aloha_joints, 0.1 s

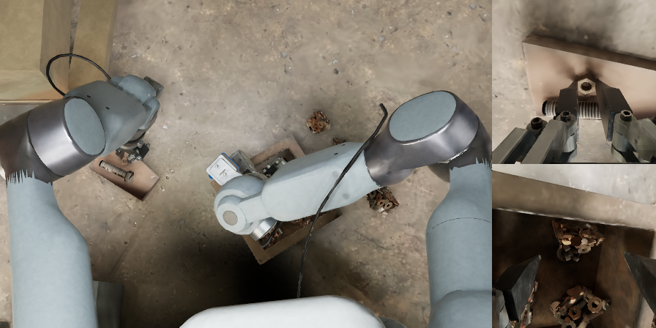R joints 0 79 -94 86 119 -22 66, 372 -55 83, 32 -22 -92, 56 -75 36, 75. L joints -12 -82 130 -51 -124 39 1, 454 246 35, -10 21 -97, -60 -79 -10, 16. Camera 107 20 1450, 21 -2 -98, -10 -99 0
[-0.213, -1.435, 2.268, -0.893, -2.172, 0.684, 0.025, 0.16, -0.004, 1.383, -1.648, 1.494, 2.085, -0.378, 1.144, 0.74]

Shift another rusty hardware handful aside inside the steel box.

[-0.213, -1.435, 2.268, -0.893, -2.172, 0.684, 0.025, 0.00, -0.031, 1.363, -1.624, 1.477, 2.043, -0.395, 1.127, 0.74]
